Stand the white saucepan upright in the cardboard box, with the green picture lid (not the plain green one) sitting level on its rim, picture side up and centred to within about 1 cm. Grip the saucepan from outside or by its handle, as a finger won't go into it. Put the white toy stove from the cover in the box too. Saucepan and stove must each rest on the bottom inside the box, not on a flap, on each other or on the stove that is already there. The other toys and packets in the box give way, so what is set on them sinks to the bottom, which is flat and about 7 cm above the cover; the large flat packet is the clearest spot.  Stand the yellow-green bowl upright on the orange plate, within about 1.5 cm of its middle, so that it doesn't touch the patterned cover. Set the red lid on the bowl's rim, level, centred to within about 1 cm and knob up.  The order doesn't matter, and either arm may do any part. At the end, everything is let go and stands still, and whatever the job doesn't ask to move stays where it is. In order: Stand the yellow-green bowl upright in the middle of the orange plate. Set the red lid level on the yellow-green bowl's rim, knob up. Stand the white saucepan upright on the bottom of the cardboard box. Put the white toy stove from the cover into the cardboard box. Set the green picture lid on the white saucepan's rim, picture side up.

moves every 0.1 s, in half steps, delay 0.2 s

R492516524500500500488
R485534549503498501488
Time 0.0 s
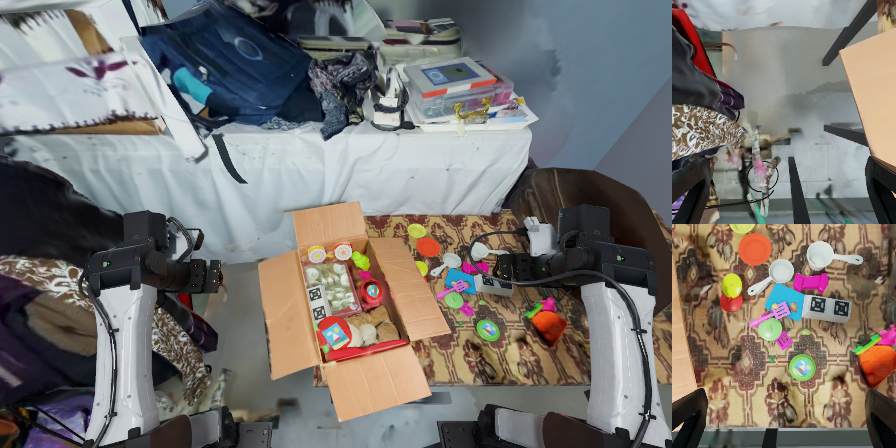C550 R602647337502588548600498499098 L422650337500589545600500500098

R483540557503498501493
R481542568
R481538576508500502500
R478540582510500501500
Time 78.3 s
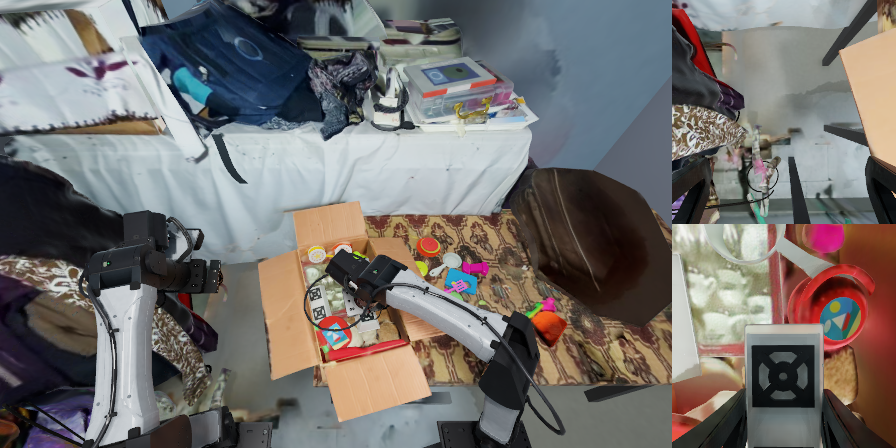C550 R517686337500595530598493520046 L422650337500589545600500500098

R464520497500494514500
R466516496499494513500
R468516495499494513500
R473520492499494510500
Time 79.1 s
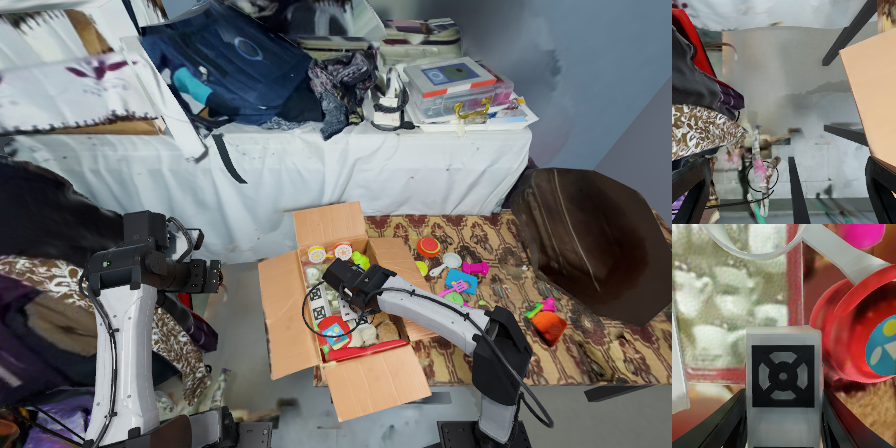C550 R514696339498595531597495523046 L422650337500589545600500500098

R477512491498496508500
R479506490498496508500
R481502489498496508500
R482502488497496507500
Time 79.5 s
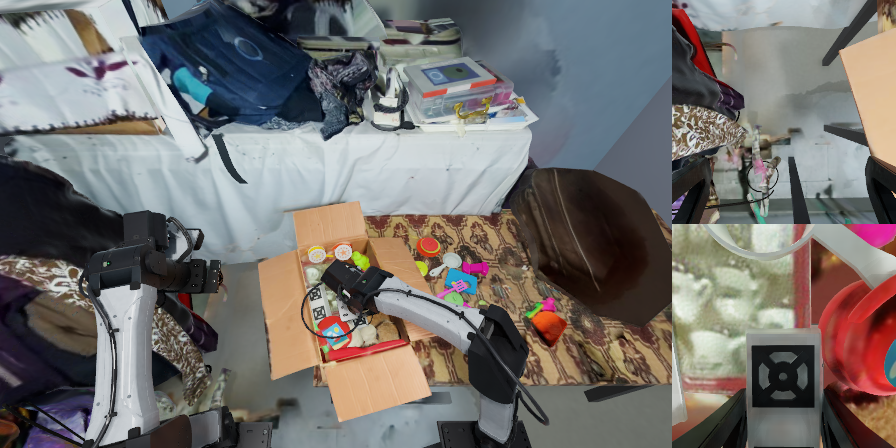C550 R513698340498595531597495523046 L422650337500589545600500500098

R482502488497496507500
R484502487497496507500
R484502487497496507500
R484502487497496507500
R484502487496496508500
R484502487496496508500
R486500486496496505500
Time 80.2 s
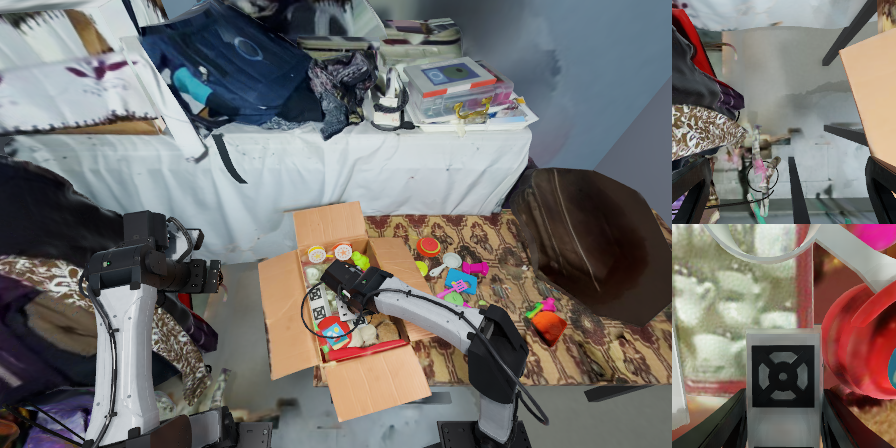C550 R513698340497595532597495523046 L422650337500589545600500500098

R486500486496496505500
R488500486496496505500
R488500486496496505519
R488500486496496505519
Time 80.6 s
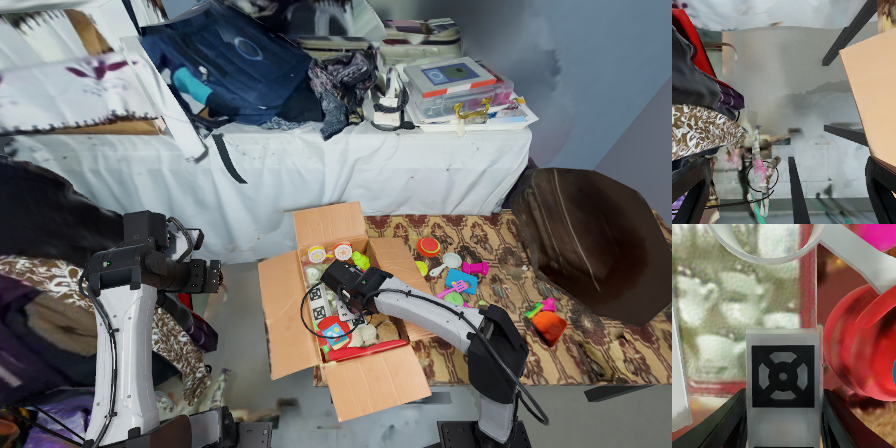C550 R513698340496595532597496523046 L422650337500589545600500500098

R488500486496496505512
R487498487496496505500
R489498491
R492496496
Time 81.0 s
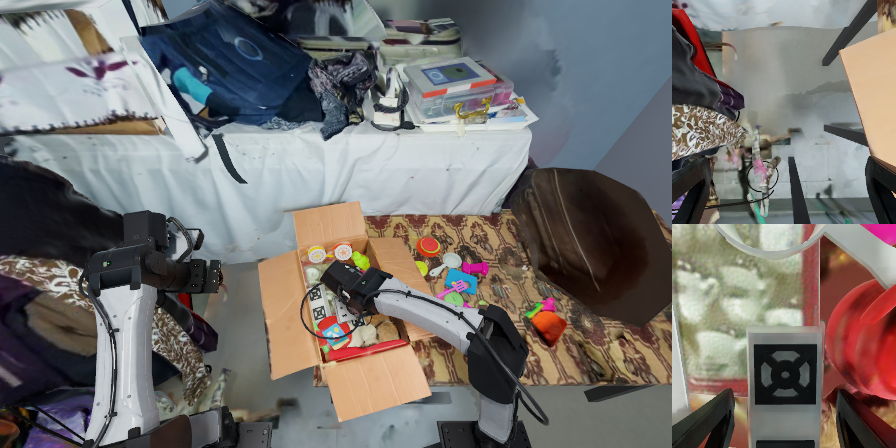C550 R512699339496595531597497524064 L422650337500589545600500500098

R494458499503500508500
R496422501508500512500
R507380503510498515500
R513344505512494518500
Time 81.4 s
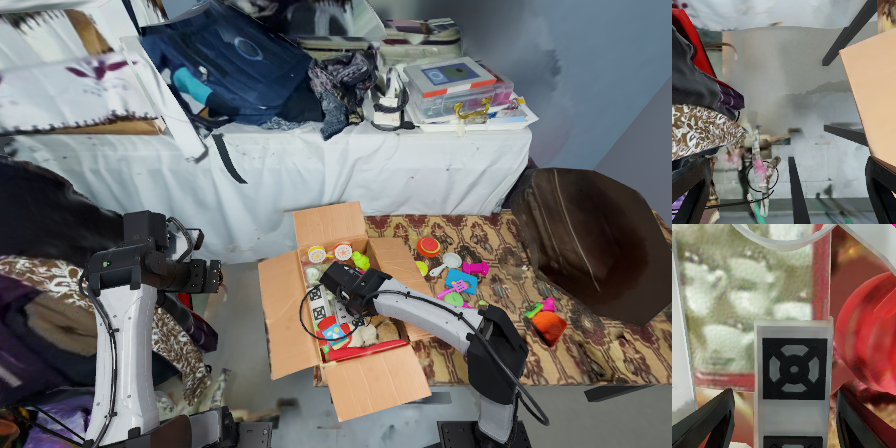C550 R511699339495595530597498524064 L422650337500589545600500500098

R546334510509488513500
R575346512503482505500
R601392507498484497520
R606430493494484494520
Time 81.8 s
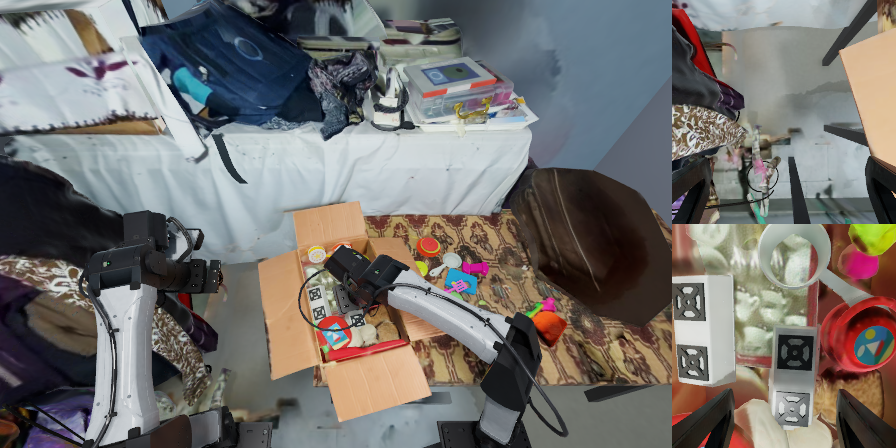C550 R511682339488593533596503528064 L422650337500589545600500500098

R600450481494484494511
R595466477496488498500
R595478477498490501500
R595486477498492501500
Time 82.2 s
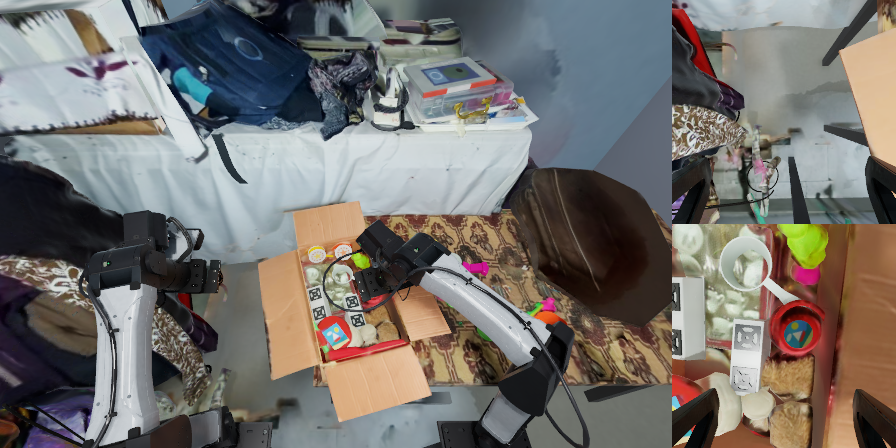C550 R526670342488594532595501533084 L422650337500589545600500500098

R562484485502494503500
R558484485503494505500
R566488484503494505500
R581488484503494505500
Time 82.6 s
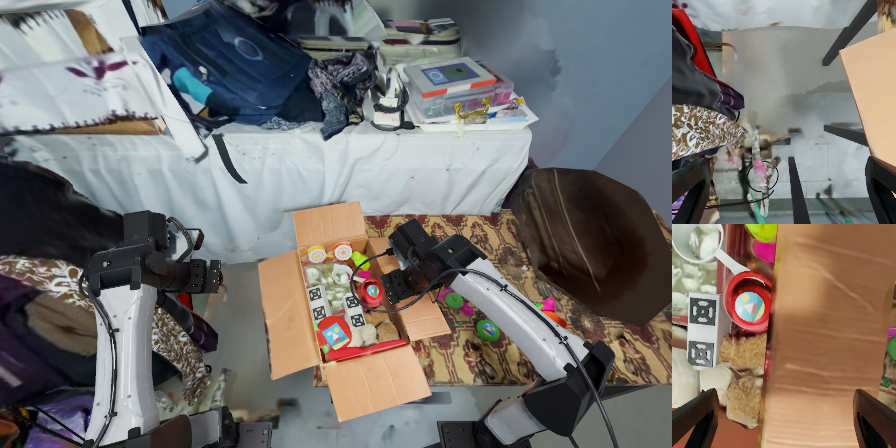C550 R542669340490595529594500534084 L422650337500589545600500500098

R559480491506496506500
R557480491506494506500
R562488487503492505500
R581494484501494504500
